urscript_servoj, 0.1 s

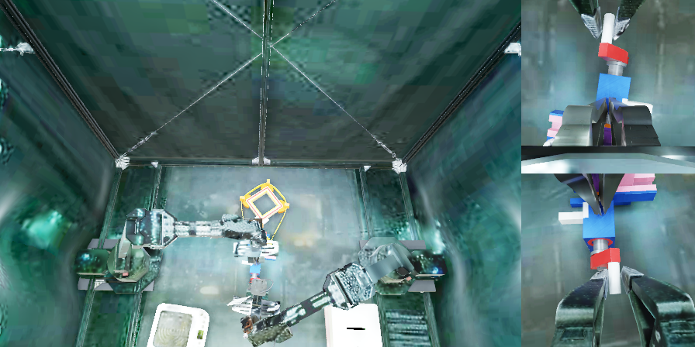R joints 25 44 -26 -38 96 128, -91 10 71, 71 -6 -70, -10 -99 -2, 9. L joints 7 24 -1 -16 66 -79, -2 12 71, -25 -5 -97, -3 100 -4, 0. Camera -226 20 1231, 44 -2 -90, 1 -100 2
servoj([0.4383, 0.7731, -0.4531, -0.6634, 1.6701, 2.2325]) # right
rq_move(209) # right
servoj([0.1269, 0.4215, -0.0108, -0.2838, 1.1516, -1.3706]) # left
rq_move(255) # left

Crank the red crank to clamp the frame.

servoj([0.4420, 0.7758, -0.4086, -0.6454, 1.6559, 2.2542]) # right
rq_move(255) # right
servoj([0.1234, 0.4378, -0.0056, -0.2782, 1.1544, -1.3665]) # left
